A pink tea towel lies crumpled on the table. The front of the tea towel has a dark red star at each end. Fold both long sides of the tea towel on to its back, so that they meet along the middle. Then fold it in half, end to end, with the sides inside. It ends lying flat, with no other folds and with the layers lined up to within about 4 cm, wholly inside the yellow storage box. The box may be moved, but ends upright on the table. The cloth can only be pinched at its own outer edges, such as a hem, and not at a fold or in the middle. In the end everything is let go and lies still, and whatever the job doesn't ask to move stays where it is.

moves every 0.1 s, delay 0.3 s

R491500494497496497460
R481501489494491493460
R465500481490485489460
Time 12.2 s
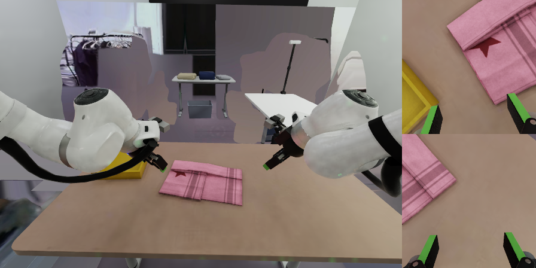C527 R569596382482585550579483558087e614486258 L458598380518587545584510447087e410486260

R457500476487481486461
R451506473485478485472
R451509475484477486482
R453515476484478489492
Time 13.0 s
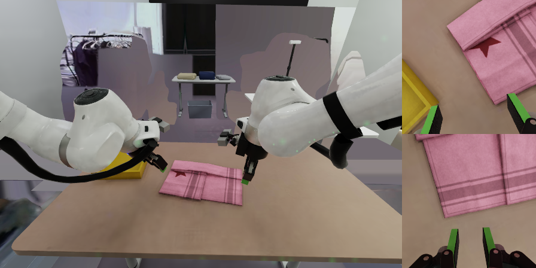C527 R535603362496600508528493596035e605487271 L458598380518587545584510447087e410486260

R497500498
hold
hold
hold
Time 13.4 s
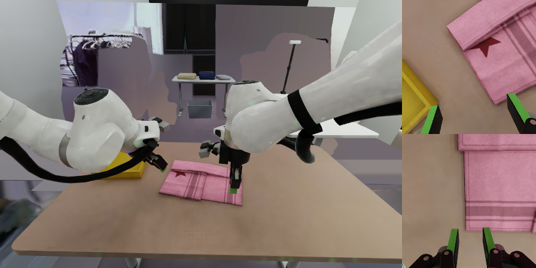C527 R529605359500600500518500598035e600489279 L458598380518587545584510447087e410486260

hold
R499512498500502500500
R498525496
R497533497500502501500
R498530500501502500500
R499522502
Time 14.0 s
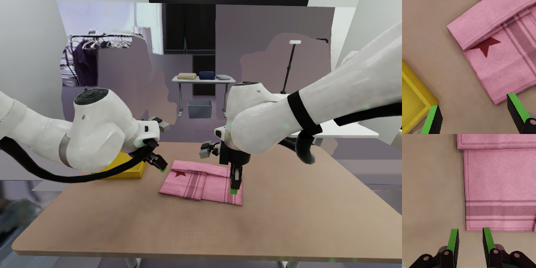C527 R529610358500600499520501598035e599490280 L458598380518587545584510447087e410486260

R499519501
R499511501
R500503501
R499498501500500500464
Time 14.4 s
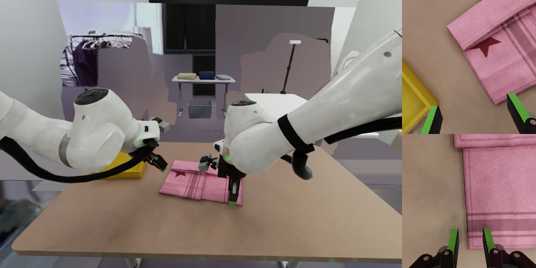C527 R528621358500600499522500598035e597492284 L458598380518587545584510447087e410486260

R500499500500500500464
R500500500500500500466
R500500500500500500476
R500500500500500500486
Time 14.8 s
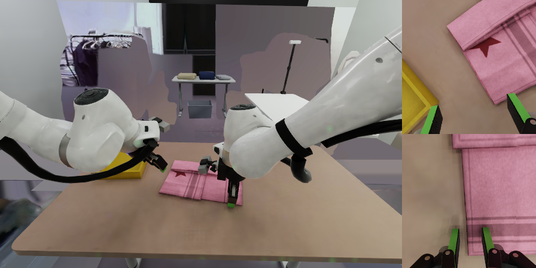C527 R528621358500600500522500598023e596492285 L458598380518587545584510447087e410486260

R500500500500500500488
R500500500500500500488
R500500500500500500488
hold
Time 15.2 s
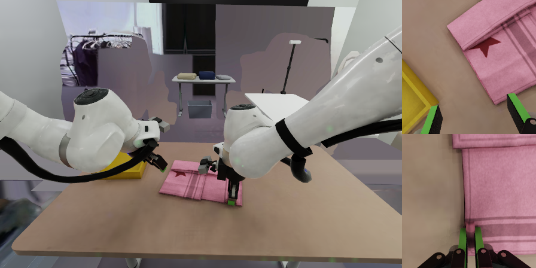C527 R528621358500600500522500598012e597492284 L458598380518587545584510447087e410486260

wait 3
R501488500
R503476500500500499490
R509455500499500496490
R514444500498499493490
R522440501497499488490
R527443502497499485490
R532447503497499484490
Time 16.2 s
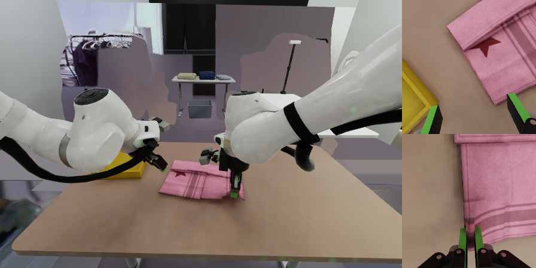C527 R531605358505600499521500598012e600490279 L458598380518587545584510447087e410486260

R534446503497499485490
R537446503497499485490
R535446503497498484490
R537448503497498483490
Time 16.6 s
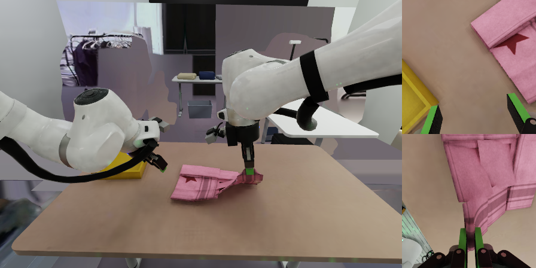C527 R544582358527596494519500598012e602488275 L458598380518587545584510447087e410486260

R538449503498498482490
R539450504498498482490 L505498498496506501500
R539451504497499482490 L509497496493511501500
R538449504497499482490 L520491493487519502500
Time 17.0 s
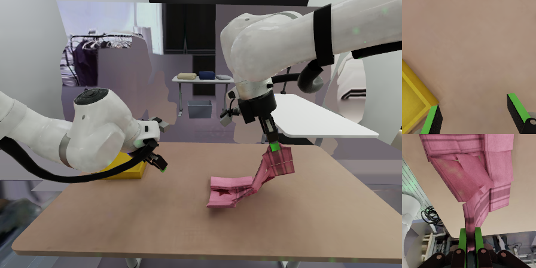C527 R561559359549587492517500599012e602488275 L458598380518587545584510447087e410486260

R537447504497498481490 L525489490483525503500
R531449503498498484490 L532486489480527503500
R525451503499499487490 L534486490481527503500
R521453503499499490490 L537486487481527503500
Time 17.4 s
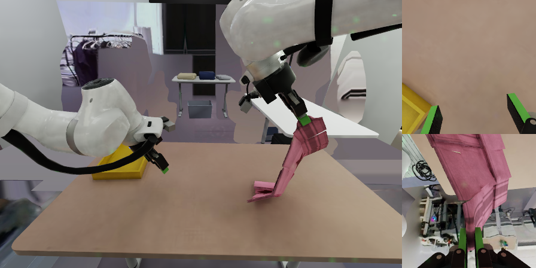C527 R578538360571570490514500599012e601489277 L465596375523594524566503425087e409486263

R520453502498499491490 L539483486481527503500
R517453502499499491490 L543481487491520494500
R515451502499500491490 L547480487501511484500
R509455502499500493490 L550480479510504474500
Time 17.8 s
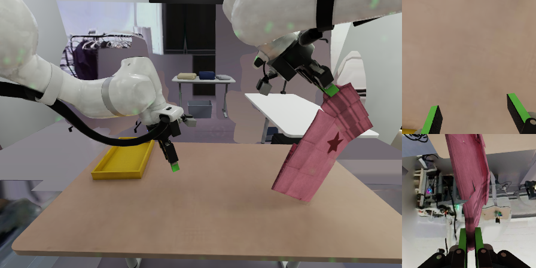C527 R587518360581558490512500599012e600489279 L480590369520597487531482407087e413486271

R505459501499500495490 L553478477513501470500
R504462501 L558479477514500470500
R503462501 L559480478513501472500
R502462501500500499490 L559477480512500474500
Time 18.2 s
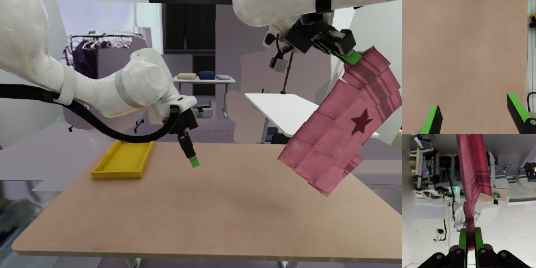C527 R592499361586550489512500599012e597491281 L502580362550587493515484402087e414486270

R501463501 L557477481511500475500
R500468500500500498490 L543483485508500481500
R500471500 L531488491506500486500
R500484501 L514494498503500494500
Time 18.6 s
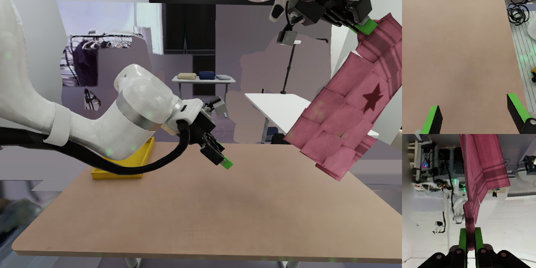C527 R594484361587548490511500599012e594493285 L526571353579561505509496401087e410486265

R500495501 L505497500
hold
hold
hold
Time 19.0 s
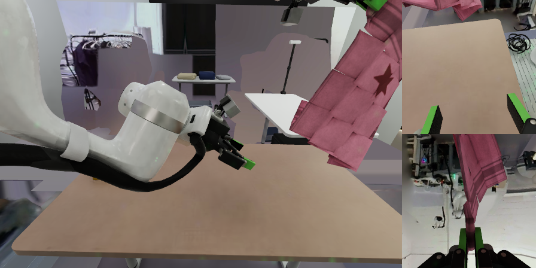C527 R594476361588547490511500599012e590495289 L534568350585551508509500400087e412486266

hold
hold
hold
hold
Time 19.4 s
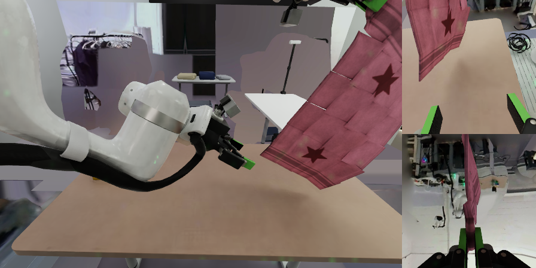C527 R594476361588547490511500599012e590495289 L534568350585552508509500400087e412486266

hold
hold
hold
hold
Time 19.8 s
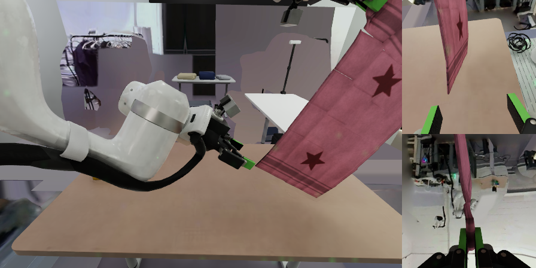C527 R594476361588547490512500599012e590495289 L534567350585552508509500400087e412486266

hold
hold
hold
hold
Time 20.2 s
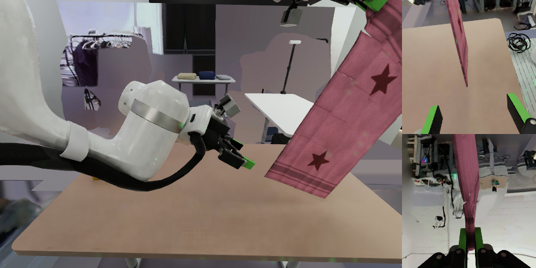C527 R594476361588547490512500599012e590495289 L534567350585552508509500400087e412486266

hold
hold
hold
hold
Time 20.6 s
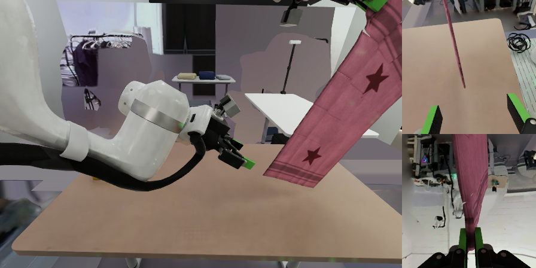C527 R594476361588547490512500599012e590495289 L534567350585551508509500400087e412486266

hold
hold
hold
hold
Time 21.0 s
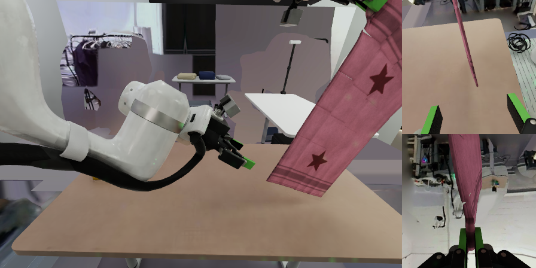C527 R594476361588547490512500599012e590495289 L534567350585551508509500400087e412486266

hold
hold
hold
hold
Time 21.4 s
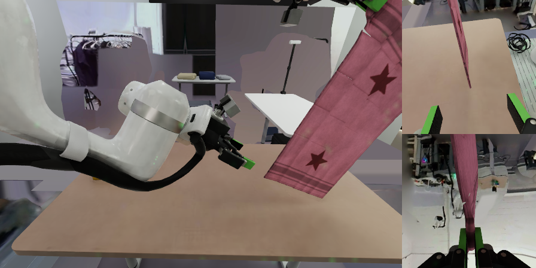C527 R594476361588547490512500599012e590495289 L534567350585552508509500400087e412486266

hold
hold
hold
hold
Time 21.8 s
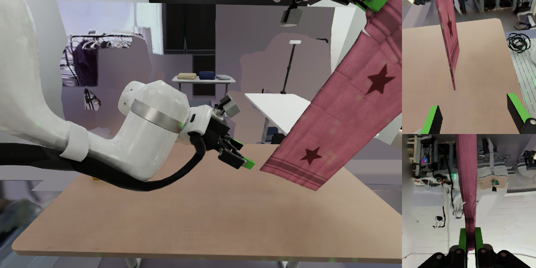C527 R594476361588547490512500599012e590495289 L534567350585552508509500400087e412486266

hold
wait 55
L510507505500500499487
L520513511500499499487
L537523517500499499491
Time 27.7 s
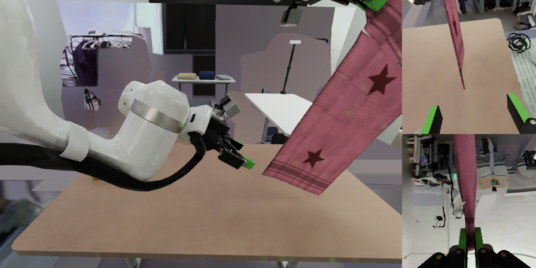C527 R594476361588547490512500599012e590495289 L534567350585552508509500400087e414486267

L547526518
L541522513
L531516509
L522510504
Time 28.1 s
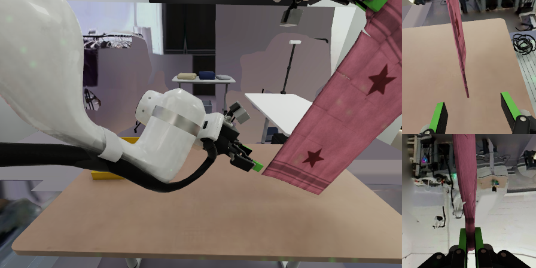C527 R594476361588547490512500599012e590495289 L547576355586551508510499400074e424488273

L522512503
L514508503501500499460
L506502502501500499460
L499498501500500499460
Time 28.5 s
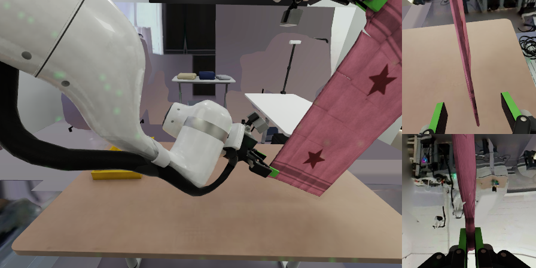C527 R594476361588547490512500599012e590495289 L557582357586551508510499400075e434491279

L500500500500500500460
L500501500500500500460
L500500500500500500460
L500500500500500500470
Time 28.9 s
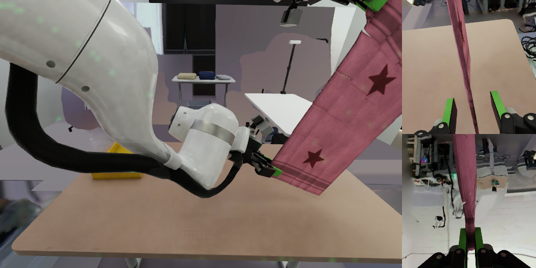C527 R594476361588547490512500599012e590495289 L559582357586550508510500400040e437492280

L500500500500500500481
L500500500500500500487
L501500500500500500487
L501500500500500500487
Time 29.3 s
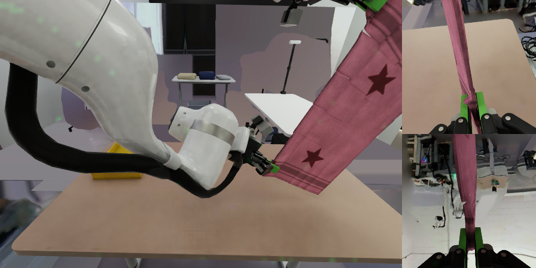C527 R594476361588547490512500599012e590495289 L559582357586550508510500400013e437492280

hold
hold
hold
hold
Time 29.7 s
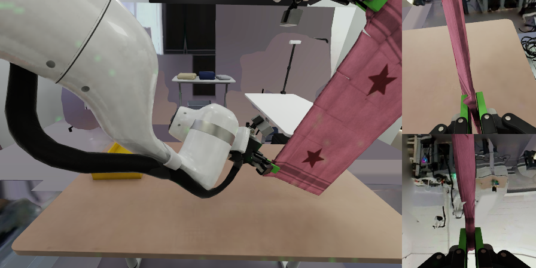C527 R594476361588547490512500599012e590495289 L559582357586550508510500400013e437492280

R499501500500499502490 L488495501500500503490
R499501500501498505490 L476490502501499506490
R499504500502496511490 L456480503502499512490
R499506501503495514490 L444475504502500516490
